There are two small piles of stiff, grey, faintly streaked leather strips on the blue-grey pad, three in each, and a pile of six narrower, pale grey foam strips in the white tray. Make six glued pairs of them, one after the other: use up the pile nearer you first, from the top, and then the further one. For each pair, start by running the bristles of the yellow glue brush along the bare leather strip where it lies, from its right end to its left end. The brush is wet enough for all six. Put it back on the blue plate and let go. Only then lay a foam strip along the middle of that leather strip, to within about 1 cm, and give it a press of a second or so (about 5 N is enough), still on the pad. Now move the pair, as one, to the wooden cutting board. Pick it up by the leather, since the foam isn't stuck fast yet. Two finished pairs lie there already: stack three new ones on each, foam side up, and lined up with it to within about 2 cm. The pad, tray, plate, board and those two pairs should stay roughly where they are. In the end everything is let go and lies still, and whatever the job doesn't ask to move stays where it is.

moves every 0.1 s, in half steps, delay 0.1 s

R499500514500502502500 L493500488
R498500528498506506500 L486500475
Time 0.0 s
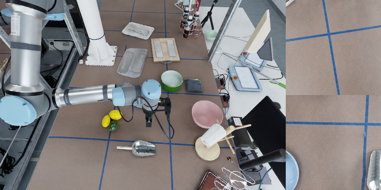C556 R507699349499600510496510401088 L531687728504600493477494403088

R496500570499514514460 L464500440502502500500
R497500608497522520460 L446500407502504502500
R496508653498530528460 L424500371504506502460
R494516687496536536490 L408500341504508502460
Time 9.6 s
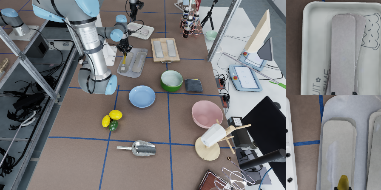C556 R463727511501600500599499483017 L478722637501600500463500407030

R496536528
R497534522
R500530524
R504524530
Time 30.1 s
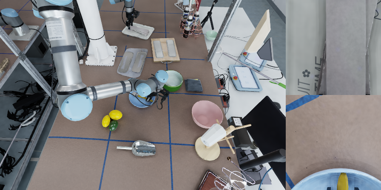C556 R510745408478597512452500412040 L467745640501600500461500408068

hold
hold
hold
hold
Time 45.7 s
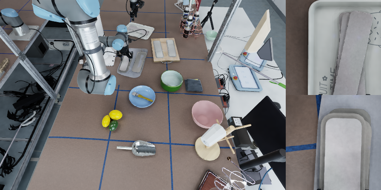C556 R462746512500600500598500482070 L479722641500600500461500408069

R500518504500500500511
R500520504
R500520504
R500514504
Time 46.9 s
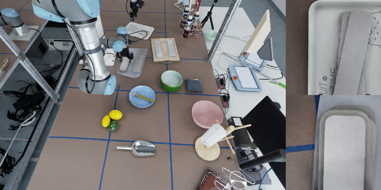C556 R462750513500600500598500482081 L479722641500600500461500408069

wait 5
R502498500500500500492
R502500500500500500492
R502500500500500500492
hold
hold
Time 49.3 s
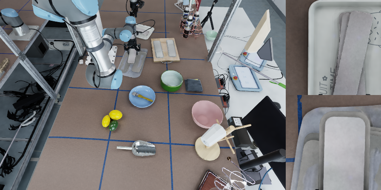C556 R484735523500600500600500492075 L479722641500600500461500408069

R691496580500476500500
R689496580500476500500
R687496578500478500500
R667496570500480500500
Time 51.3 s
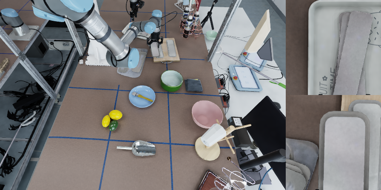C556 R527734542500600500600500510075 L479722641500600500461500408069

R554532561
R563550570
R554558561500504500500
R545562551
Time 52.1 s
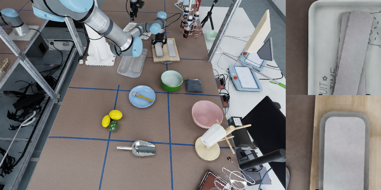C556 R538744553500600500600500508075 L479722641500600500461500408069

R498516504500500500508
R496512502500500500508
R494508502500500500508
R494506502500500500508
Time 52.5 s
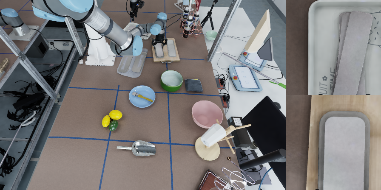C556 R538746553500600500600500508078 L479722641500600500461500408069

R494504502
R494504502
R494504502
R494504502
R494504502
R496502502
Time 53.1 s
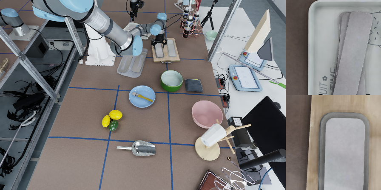C556 R538746553500600500600500508083 L479722641500600500461500408069

hold
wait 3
R500488498
R500478498
R499452490500502500500
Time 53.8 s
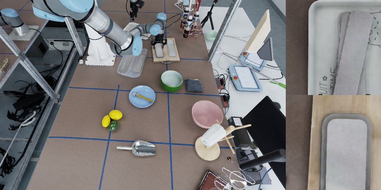C556 R537746554500600500600500508083 L479722641500600500461500408069

R499430480498506500500
R492410442496522500500
R488394411492536499500
R475394363488556501460
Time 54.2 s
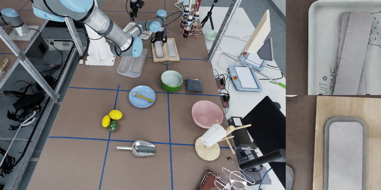C556 R536737551500600499600500503083 L479722641500600500461500408069

R467400326486572501460
R461424296482584503460
R456446278482590505490
R454468270482594507473
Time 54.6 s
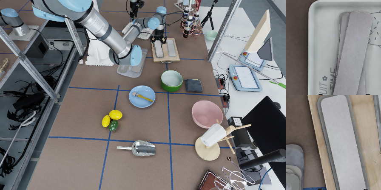C556 R533727534499600494598500478059 L479722641500600500461500408069

R451482267483596509489
R451490265483598511500
R451494265483598511500
R451496265485600513500
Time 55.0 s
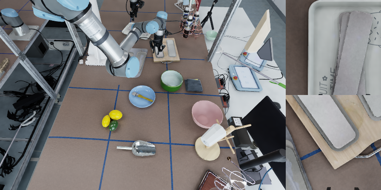C556 R527724507492599489582501442040 L479722641500600500461500408069

R451496267485600515500
R449496267487600517500
R449496267489598517500
R449496269491598519500
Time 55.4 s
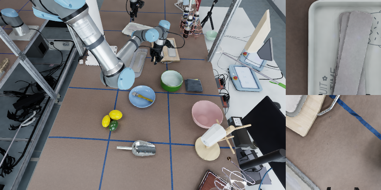C556 R521724480481598489552500414040 L479722641500600500461500408069

R449498269493598518500
R450496271495598520500
R450496271497600520500
R450496273501598520500
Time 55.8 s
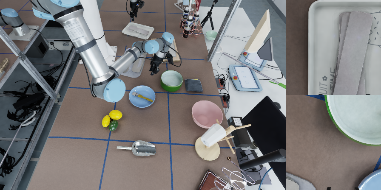C556 R515724452470595496513500401040 L479722641500600500461500408069

R450496275503598518500
R453496297503588516500
R458496316505580514500
R467496362505560512500
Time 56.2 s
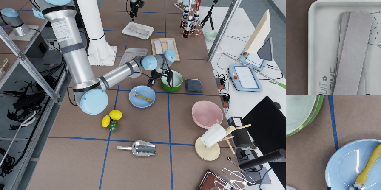C556 R510724426464593510474500403040 L479722641500600500461500408069

R476496399502544508500
R484498435502528506500
R492498462500516504500
R497500478500508502500
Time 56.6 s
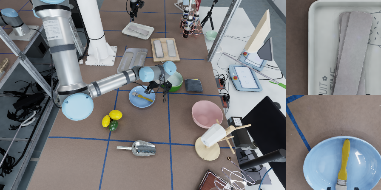C556 R506723413463591519455500411040 L479722641500600500461500408069

R497500488
R499500492
R499500492
R500500494
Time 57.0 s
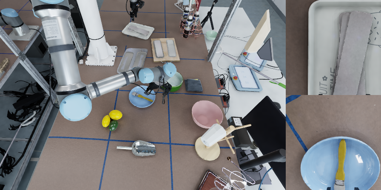C556 R506723411463591519453500412040 L479722641500600500461500408069

R500500494
R500500494
R500500494
R500500494
R500498494
R500498496
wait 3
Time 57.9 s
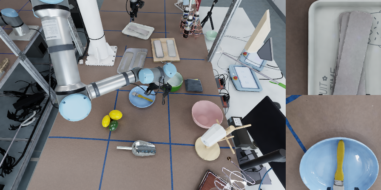C556 R506723411463591520452499412040 L479722641500600500461500408069

hold
R506508498
R512516493
R519540489
R525560486500498500500
R521582491
R514600495
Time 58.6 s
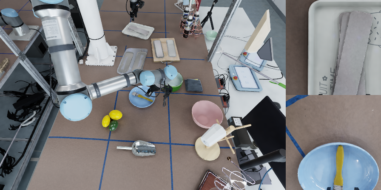C556 R508727409463591520452500412040 L479722641500600500461500408069

R508600499
R504596502
R500580502
R500564502
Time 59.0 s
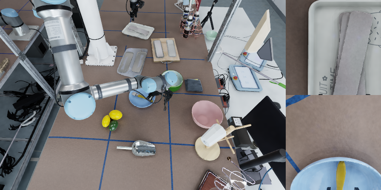C556 R509738408463591519453499412040 L479722641500600500461500408069

R498550502
R498538502
R500526504
R500518504
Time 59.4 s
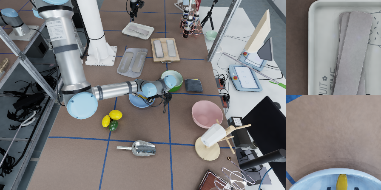C556 R509744408463591519453499412040 L479722641500600500461500408069

R500510504
R500506504
R500504504
R498504504
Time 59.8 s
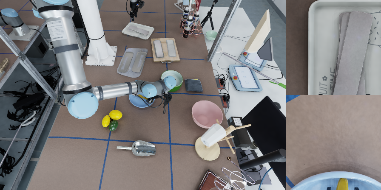C556 R509746408463591519453499412040 L479722641500600500461500408069

R498504504
R498502502
hold
R500502502500498500466
R500502502500498500466
R500502502500498500466
hold
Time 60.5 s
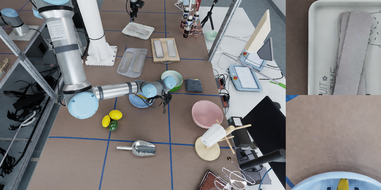C556 R509746409463591519453499412032 L479722641500600500461500408069

R500502500500500500482
R500502500500500500489
R500500500500500500489
R500488500500500500489
R500474500
R498440504
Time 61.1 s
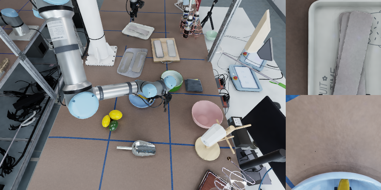C556 R509746409463591519454499411017 L479722641500600500461500408069

R498406506500498500490
R488382531500488500490
R477366556500476500490
R460380599500458498490
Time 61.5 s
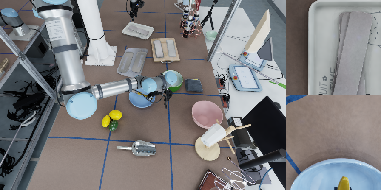C556 R509737410462591518455499410017 L479722641500600500461500408069

R446398636500442496490
R435430670499428490490
R426458691497418484490
R423476703498412476490
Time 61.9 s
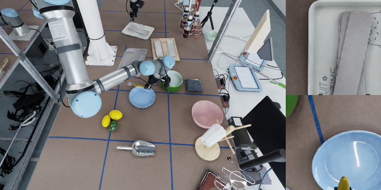C556 R504725425461591509476499403017 L479722641500600500461500408069

R421488711500410472490
R421492715504410468490
R421496717506410468490
R422496719510410467490
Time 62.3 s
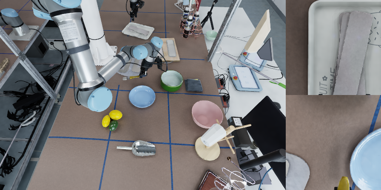C556 R495723449470595496513499401017 L479722641500600500461500408069

R422496721514410467490
R422500721518408469490
R420502721520408469490
R425512709520414473490
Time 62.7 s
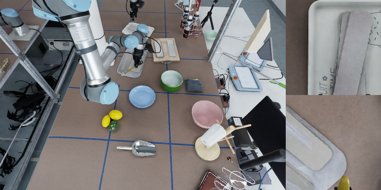C556 R485723475485599491549500413017 L479722641500600500461500408069

R430520695521420477490
R444522656517438483490
R455526619513452487490
R471520578509470491490
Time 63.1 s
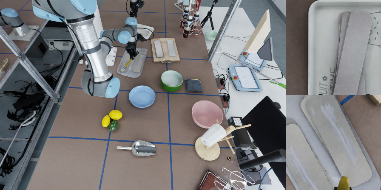C556 R477725498497600497575500434017 L479722641500600500461500408069

R483514545506482496490
R492510525504492498490
R497504512
R498502506
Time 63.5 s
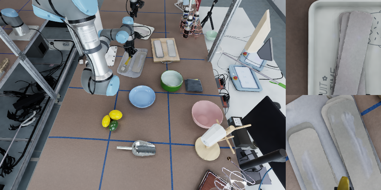C556 R475727506500600499581500441017 L479722641500600500461500408069

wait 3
R502512504500504500490
R504522506500508500490
R504532508500510500490
R504538508500510500490
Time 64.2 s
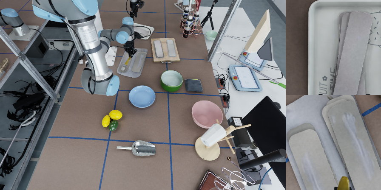C556 R475729506500600500580500441017 L479722641500600500461500408069

R504538508500508500490
R502536508
R507528524
R510520539
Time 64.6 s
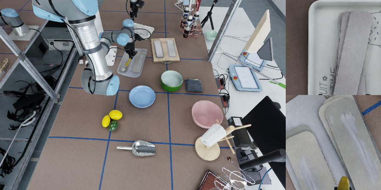C556 R475733507500600500578500438017 L479722641500600500461500408069

R516514563
R519508581
R522506593
R524504601
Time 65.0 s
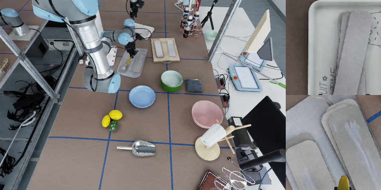C556 R477735514500600500578500438017 L479722641500600500461500408069

R524504603
R527504605
R527504607
R527504607
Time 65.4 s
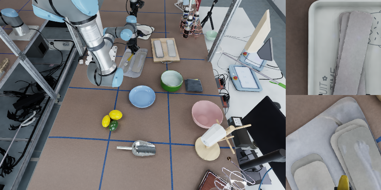C556 R480736526500600500578500438017 L479722641500600500461500408069

R527502607
R525502607
R525502607
R525502609
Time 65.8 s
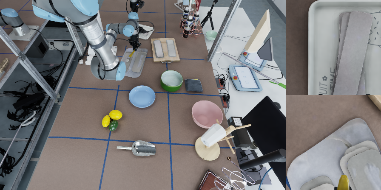C556 R483736540500600500578500438017 L479722641500600500461500408069

R527502609
R527502609
R527502609
R527502607
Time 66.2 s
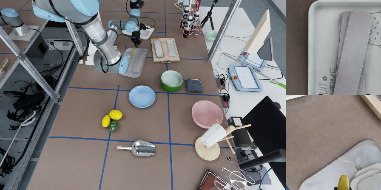C556 R486737552500600500578500438017 L479722641500600500461500408069

R525500605
R524498603
R521474573500502500490
R519450545500506500490
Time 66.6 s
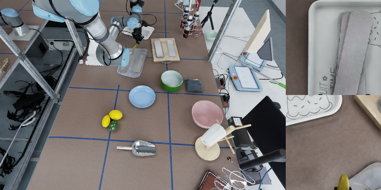C556 R489737564500600500578500437017 L479722641500600500461500408069

R517430489500514500490
R520418441500522500490
R523430388498532502490
R524452344494538504490
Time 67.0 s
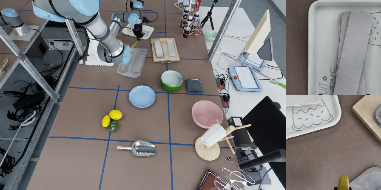C556 R491730566500600500575500434017 L479722641500600500461500408069

R525472316489544511490
R526484302485548517490
R525492294481550523490
R525496290480550529490
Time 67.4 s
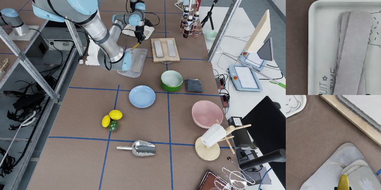C556 R493726546496600497563500422017 L479722641500600500461500408069

R525496288480552533490
R523496288480552535490
R523496290484552533490
R523496290488552529490
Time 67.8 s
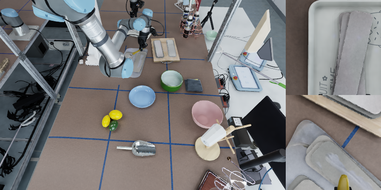C556 R496725521482598491545500411017 L479722641500600500461500408069

R525496292491552523490
R525496292495552516490 L500502500
R525496292497552510490 L496512500500502500500
R525496292498552506490 L492524501500504500500
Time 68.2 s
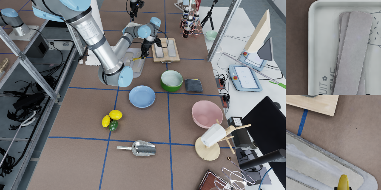C556 R499725497470595492526500403017 L479722641500600500461500408069

R525496292500550502490 L476554502498516500500
R525496292500550500490 L458578501500528500500
R525496292500550500490 L448602503500534500500
R525496292500552500490 L444616504500536500500
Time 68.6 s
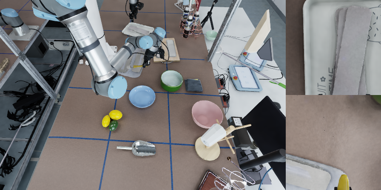C556 R502725472467594498505500400017 L477727641500600500456500410069

R525496292500552500490 L456608503500530500500
R525496294500552500490 L468596504500520500500
R525496294500552500490 L480572501500512500500
R523496294500552500490 L490550499500506500500
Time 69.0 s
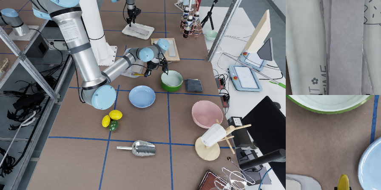C556 R505725447467594505484500401017 L471740642500600500445500416069

R524500300500550500490 L494532498
R522506306500548500490 L498522498
R518530337500540500490 L498516498
R515554363500534500490 L498512498
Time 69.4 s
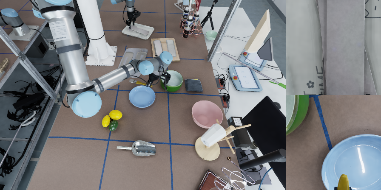C556 R508725424469594512464500407017 L470745642500600500444500417069

R510570403500524500490 L498508498
R506578435500516500490 L500506498
R504562462500510500490
R501546478
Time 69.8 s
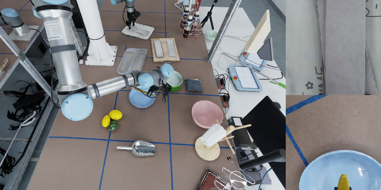C556 R510733411471594515454500411017 L470746642500600500444500417069

R497528490
R498516494
R498508496
R498504496
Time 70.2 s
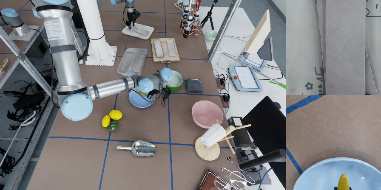C556 R510737410471594516452500412017 L470746642500600500444500417069

R498502496
hold
hold
hold
hold
